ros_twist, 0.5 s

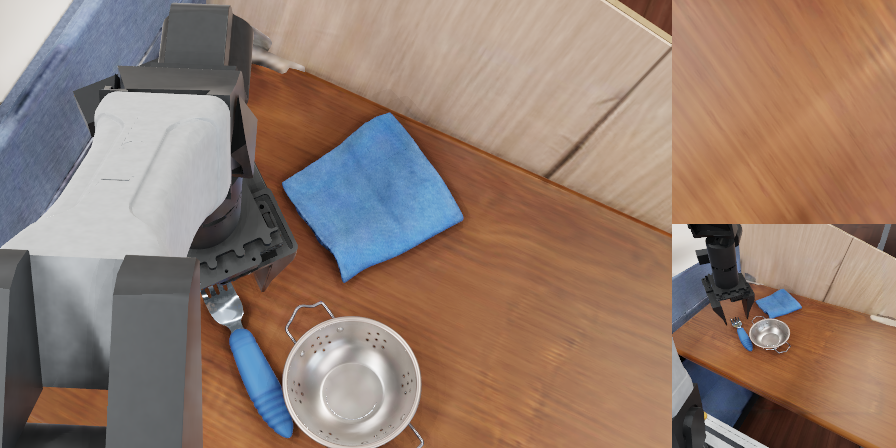R 305 148 28, 13 18 -97, 83 -56 0, 55. Camera 45 -93 779, 41 23 -88, 49 -87 0

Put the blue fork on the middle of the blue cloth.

twist: {linear: {x: -0.004, y: -0.002, z: -0.013}, angular: {x: -0.02, y: 0.03, z: -0.01}}
gripper: {position: 0.056}
